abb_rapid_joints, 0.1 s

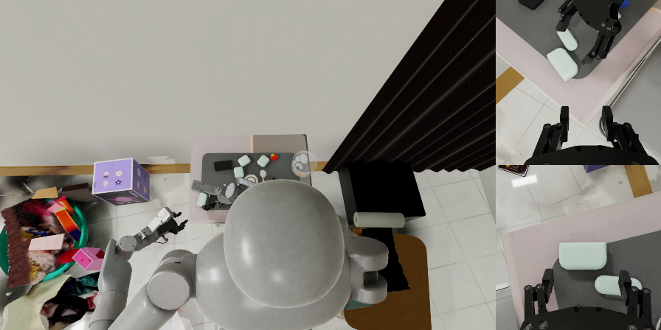R joints 29 -1 -72 -72 18 46 11, 317 222 55, 17 58 -80, 96 -28 0, 69. L joints 60 46 -25 -106 -20 -5 -47, 220 323 113, 50 -58 -64, -76 -65 0, 35. Camera 5 48 1263, 36 -1 -93, -4 -100 -1
T_ROB_R: MoveAbsJ [29.4,-1.1,-72.0,-72.0,18.3,46.4,11.3], vmax, fine, tool0;
T_ROB_R: g_MoveTo 69.4;
T_ROB_L: MoveAbsJ [60.2,45.5,-25.4,-105.5,-20.3,-5.3,-47.0], vmax, fine, tool0;
T_ROB_L: g_MoveTo 34.9;

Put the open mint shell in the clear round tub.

T_ROB_R: MoveAbsJ [31.0,-2.2,-73.9,-69.2,20.3,44.4,11.1], vmax, fine, tool0;
T_ROB_L: g_MoveTo 35.0;
